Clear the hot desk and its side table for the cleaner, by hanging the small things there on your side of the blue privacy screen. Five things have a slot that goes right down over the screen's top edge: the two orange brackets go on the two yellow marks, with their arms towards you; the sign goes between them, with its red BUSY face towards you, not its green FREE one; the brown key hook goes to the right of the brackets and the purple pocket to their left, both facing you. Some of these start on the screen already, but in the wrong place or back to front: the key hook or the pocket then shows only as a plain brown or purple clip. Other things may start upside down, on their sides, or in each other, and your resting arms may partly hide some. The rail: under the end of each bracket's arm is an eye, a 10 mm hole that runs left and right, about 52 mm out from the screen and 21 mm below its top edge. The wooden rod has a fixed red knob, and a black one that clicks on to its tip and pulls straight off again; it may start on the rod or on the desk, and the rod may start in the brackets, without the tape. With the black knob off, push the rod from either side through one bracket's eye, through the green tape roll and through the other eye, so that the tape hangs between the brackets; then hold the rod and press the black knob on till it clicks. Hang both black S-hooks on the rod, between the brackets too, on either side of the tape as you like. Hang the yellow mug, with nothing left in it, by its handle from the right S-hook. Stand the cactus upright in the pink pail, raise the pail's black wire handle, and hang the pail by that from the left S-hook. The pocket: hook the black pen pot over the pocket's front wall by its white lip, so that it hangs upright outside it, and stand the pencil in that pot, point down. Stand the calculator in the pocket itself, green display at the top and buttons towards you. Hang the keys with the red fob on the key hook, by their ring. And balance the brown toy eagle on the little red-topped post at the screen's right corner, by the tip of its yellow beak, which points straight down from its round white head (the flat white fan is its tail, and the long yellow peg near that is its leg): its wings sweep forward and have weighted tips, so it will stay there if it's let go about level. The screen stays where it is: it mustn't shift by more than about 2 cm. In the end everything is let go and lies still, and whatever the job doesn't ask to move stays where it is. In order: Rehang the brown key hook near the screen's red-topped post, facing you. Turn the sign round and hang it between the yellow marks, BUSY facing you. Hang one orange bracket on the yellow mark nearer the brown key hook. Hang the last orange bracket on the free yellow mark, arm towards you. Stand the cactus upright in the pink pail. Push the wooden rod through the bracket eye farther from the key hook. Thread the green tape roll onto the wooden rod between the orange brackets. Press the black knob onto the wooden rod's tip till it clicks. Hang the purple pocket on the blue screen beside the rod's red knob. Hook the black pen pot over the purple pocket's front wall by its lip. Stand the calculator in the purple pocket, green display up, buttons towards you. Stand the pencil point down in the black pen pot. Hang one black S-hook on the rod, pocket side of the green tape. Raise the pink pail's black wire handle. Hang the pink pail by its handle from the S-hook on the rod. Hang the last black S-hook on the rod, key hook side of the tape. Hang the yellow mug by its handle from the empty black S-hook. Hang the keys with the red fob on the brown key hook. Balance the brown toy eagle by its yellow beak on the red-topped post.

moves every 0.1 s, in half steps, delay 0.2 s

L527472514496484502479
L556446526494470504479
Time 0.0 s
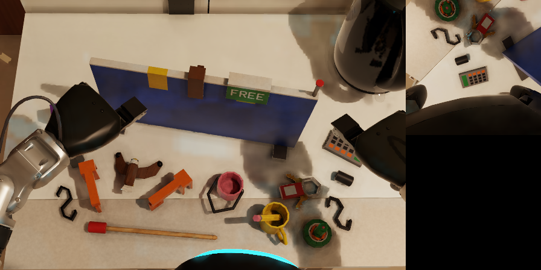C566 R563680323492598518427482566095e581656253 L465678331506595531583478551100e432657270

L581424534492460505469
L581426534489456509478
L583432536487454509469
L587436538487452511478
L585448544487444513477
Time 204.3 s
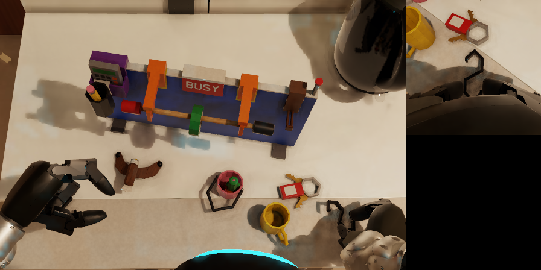C566 R563712305451579536570511571021e580642269 L466673303588546493528460587023e424644249

R473478494505426518490
R469478492505418516490
R473476494505418510490
R473478494502422506490
R472476496502426502490
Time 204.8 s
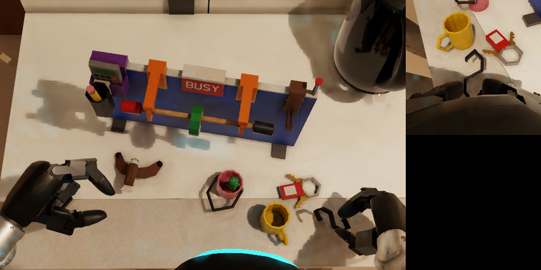C566 R559708304429570510529516594021e582638266 L466673303588546493528460587023e424644249

R470476496504430498490
R466478497506434494490
R464478497505438492490e497496508
R460478499507440485490e495494510
R456474505511440481490
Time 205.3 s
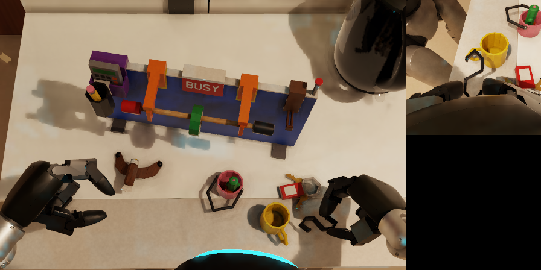C566 R552703302435570470472515595021e581635268 L466673303588546493528460587023e424644249

R440466508516438473490
R426462507520436466490
R411458511527446458490
R405456515532456451490
R409456521535476455490 L525506508487488489509
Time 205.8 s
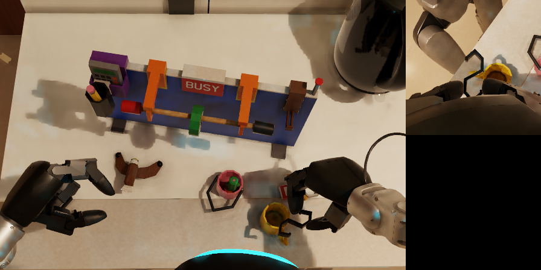C566 R538696305468584456436515575021e576632275 L466673303588546493528460587023e424644249

R418458524537492463490 L549512516474474480509
R424458528534512475490 L570516521462462471513
R424456530533522484490 L576520522456458469512
R425450538532534496490 L576524520456458469511
R421446540531540506490 L576528518456460469508
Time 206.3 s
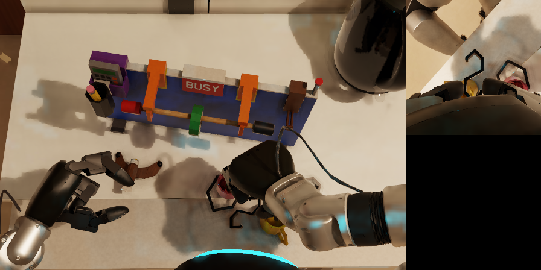C566 R520690308495596472432517572021e563630288 L475674307594534502509469595028e425648250

R439450541525544514490 L565532509458466475507
R451450542522540520490 L556536504460472479506
R476464530515526515490 L532524498475484488506
R489478517507514508490 L516514495488494495505
R494488506504504504490 L506506494496500500505
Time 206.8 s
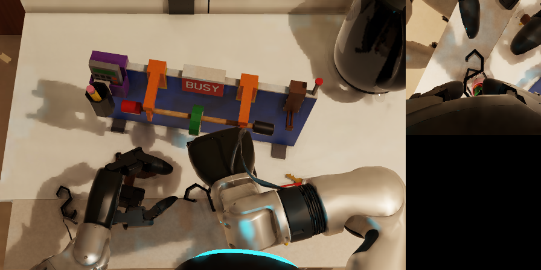C566 R505682314486599491452501588021e547638294 L489679311596517522478498597033e430662253

R494488506 L506502494498502500505
R494488504 L506500494500502500505
R494488504 L506498494500502500505
R494492504 L506498496500502500505
R496494502 L504500496500502500505
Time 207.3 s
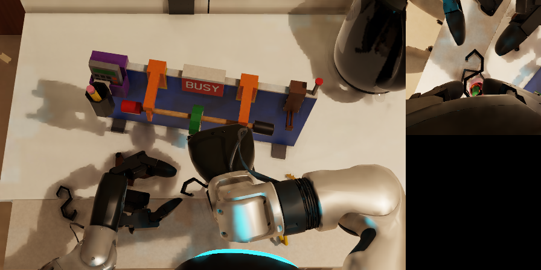C566 R505681315483598493456499590021e546638295 L490680311596516523476501597033e431663253

R498498502 L502500498500500500505
L500498500500500500505
L500498500500500500505
L500500500500500500505
L500500500500500500505
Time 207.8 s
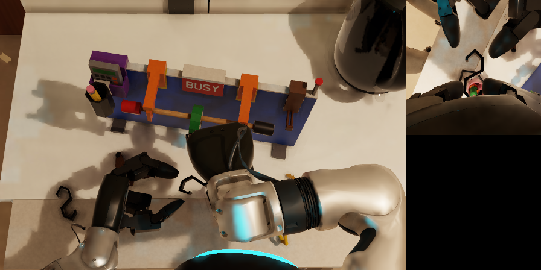C566 R504680315483598494456498590021e546637295 L490680310596516523477502597033e432664253

L506508504502502502500
L513514507504504502500
L517518507504504502500
L514516505504504502500
L508510503
L508508503
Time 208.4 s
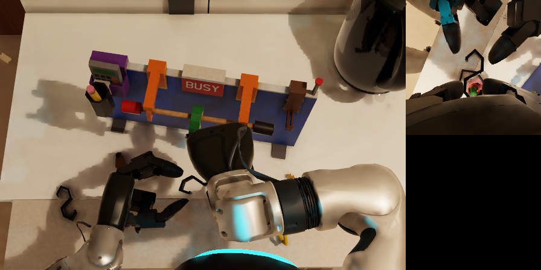C566 R504680315483598494456498590021e546637295 L492682311596517522478500597033e433666254

L512508503
L514508503
L512510503
L508508501500500502474
L504504502500500502474
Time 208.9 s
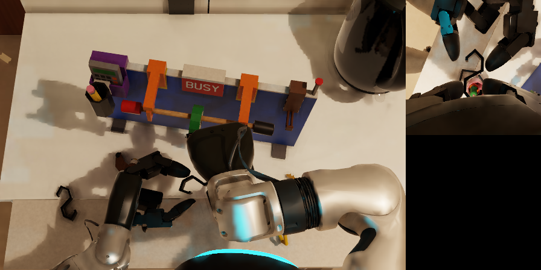C566 R504680315483598494456498590021e546637295 L495684312596516521479499598033e435668255

L500502502500500502483
L502500500500502500491
L502500498500502500491
L502500498500502500492
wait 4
R500498500500500500520
R500498500500500500520
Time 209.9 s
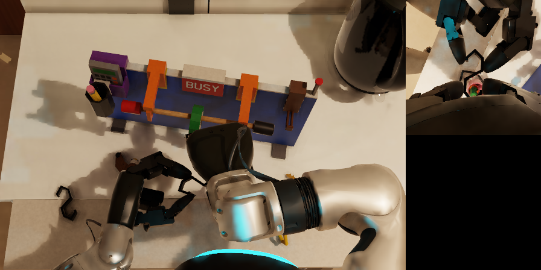C566 R504680315483598493455498590021e546637295 L495684312596517522478498598022e435668256

R500498500500500500513
R498500500500500500510
R498500498498500500508
R498500498498500500506
R498500496498498500506
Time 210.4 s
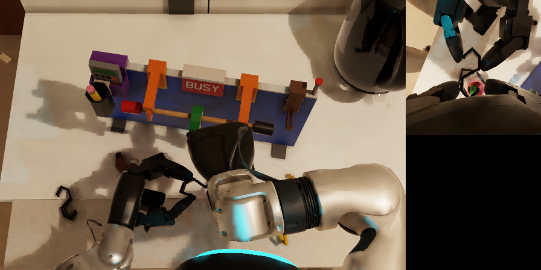C566 R505680315484599494456498590030e546637295 L495684312596517520480499598022e435668255

R498502496498500500505
R498484504498500500505 L491494493491500481490
R499464514498500500505 L483488481481502461490
R505452518499500514500 L474478478471504440490
R516454521502504526500 L472472480469504432490
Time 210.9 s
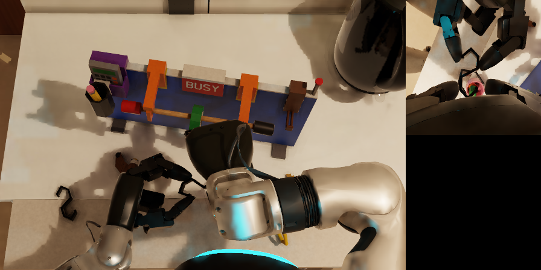C566 R503677315483598493454499589032e549635294 L494683311597510521479504598022e435668254

R532468496501500546500 L468462502468502426490
R540472477504496560500e622504443 L469460516466502422490
R561484463506496560496e636508414 L473468538466502424490
R559492452504494558500 L476474552464500424490
R552504444502490550500 L483482563467500432490
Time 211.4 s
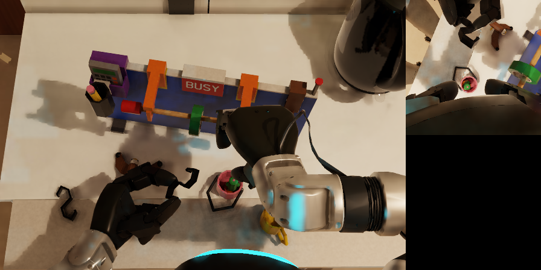C566 R514670318457590498463484592032e563631287 L490678309593468519492533594022e434667250

R550500450505490544500 L489492565467502436490
R548500450507488540500 L493500565472502444490
R556506450507492538500 L495506563474502450490
R561506451507492540500 L498510556477502458490
R561508451505492542500 L500512552479502461490e544526531
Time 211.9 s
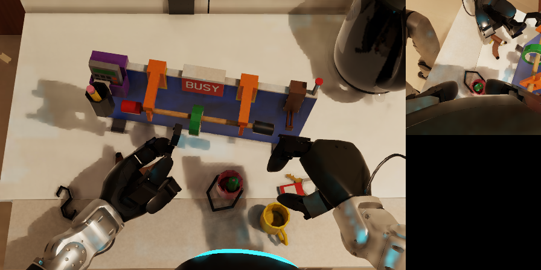C566 R530671309429571501472471592032e583631262 L488674322570435528513551585022e439671258

R570506447504494548500 L500510530486500475490e537524513
R582506444504496550500 L495504514491500487490
R579502450503500546500 L492496507
R567500459503500540500 L498498502
R540500475500502524500 L498498502e514510497
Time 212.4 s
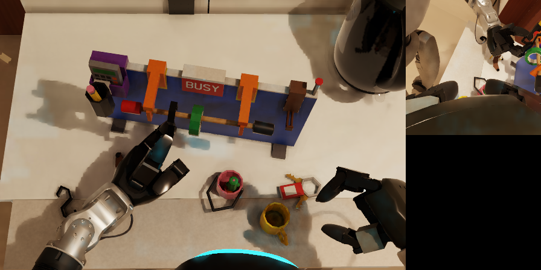C566 R547673298409542502482458589032e585629249 L488676330557426536524556579022e445675262

R521502488499502512500 L498496502e514510497
R510502495496504504500
R508504497496506502500
R506504496494506502500
R508504495494506502500
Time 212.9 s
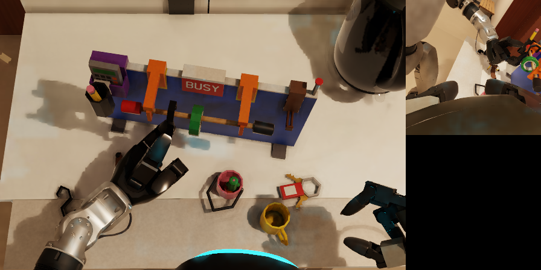C566 R551673295406533501485455588032e585631249 L488676330557426536524556579022e446676262

R506502498496504502500
hold
hold
hold
hold
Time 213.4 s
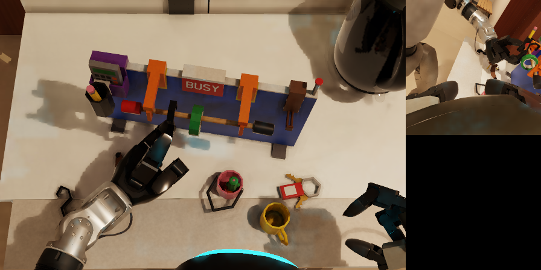C566 R552673294405532502487456589032e585631249 L488676330556426536524556579022e447676262

hold
L498500502504498498490
L496500504508494497490
L496502504508496499490
L498500504
L501506508
L503510512e519508509
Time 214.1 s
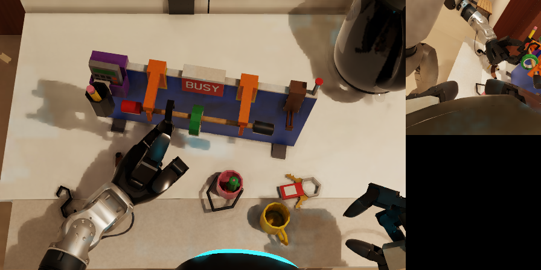C566 R552673294405532502487456589032e585631249 L487676331554424536523554581022e448677262

L505516512e521508510
L503518512
L499510508
L502510504
L504512500
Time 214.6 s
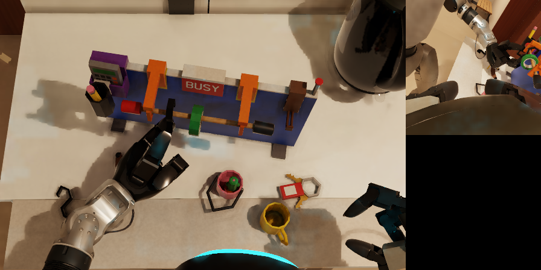C566 R552673294405532502487456589032e585631249 L487679333555424535523554581022e450678264

L504512500
L506510494
L505508490
L505508488
L505506492
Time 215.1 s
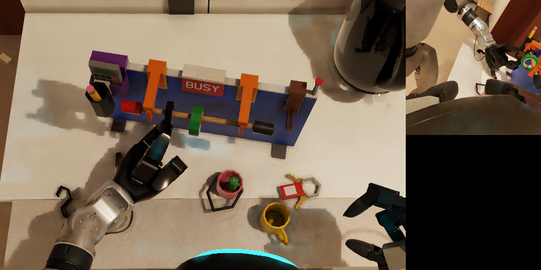C566 R552673294405532502487456589032e585631249 L487682333555424535522554581022e451678264

L506502496
L506500498
L506500498
L506500498
L504500498
hold
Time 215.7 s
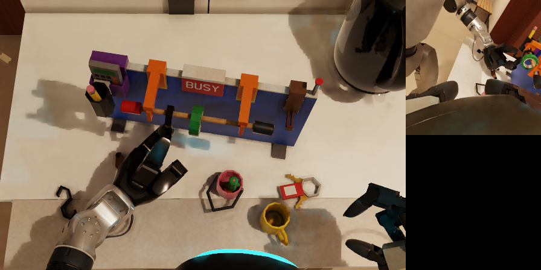C566 R552673294405532502487456589032e585631249 L487683332555424535523554581022e451678264

hold
hold
hold
L500498500500500500520
L500498500500500500520
L500498500500500498513
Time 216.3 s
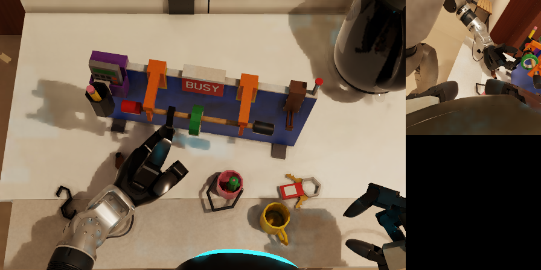C566 R552673294405532502487456589032e585631249 L488683331555424535523554581023e451678264

L500500500500500500509
L500500500500500500507
L500500500500500500506
L500500500500500500506
L500500500500500500506
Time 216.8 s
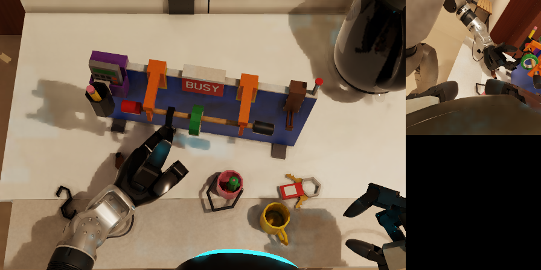C566 R552673294405532502487456589032e585631250 L488683331555424534523554581031e450678263

R482514505509486481500 L487494493500500500505
R467526511517474465500 L475488484500500500505
R445540514528458446506 L468482478500500500505
R431546515531450437506 L466478478504498502505
R423550520535448431507 L470476476513500513500
R419552520535446429507 L474470474522500522500
R417552520537446429510 L475464462533502536500
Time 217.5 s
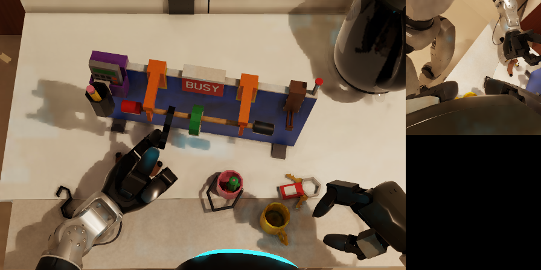C566 R541681297424564486448454572032e584634255 L482680327557425533522553582031e446676258

R417552522539446429509 L472458452539504545500
R420550524541448431511 L470454442550504556500
R424548526543448431510 L469450438557506562500
R426544526541448433509 L469456440561506568496
R434542529543450431508 L472460444563506569500
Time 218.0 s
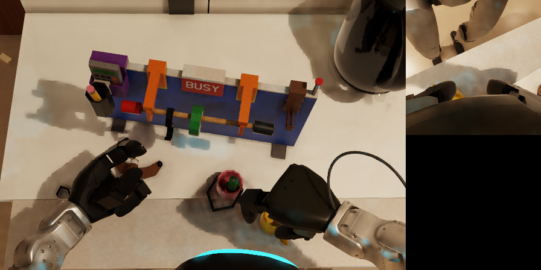C566 R522694301474595482407480531038e578642270 L476673316581443511511533594031e437670251

R442540530543450431507 L472474452565506571500
R452538534543450433506 L473482460565506571500
R460534531541448433505 L474496472568506573500
R468532530539448433505 L476506476566506573500
R486526533537452437505e418496534 L477516486561506572500
